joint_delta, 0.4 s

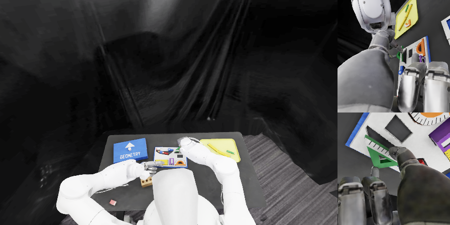R joints 78 -14 -13 51 -86 14 -24, 596 -76 49, -1 -1 -100, -100 9 1, 36, tips -47 -75 199, -46 -121 200, -22 -77 99, -3 -78 93, 16 -85 82. L joints 111 -53 -48 109 30 -8 -17, 408 70 187, -1 -99 -16, 11 16 -98, 53, tips -55 62 200, -54 124 199, -28 75 100, -8 77 94, 9 86 86. Camera -46 25 1231, 66 -2 -75, -7 -100 -3

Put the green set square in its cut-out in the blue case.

R484523494458495489518464t500500500 L500500500500500500500503t500500500i500500500r500500500
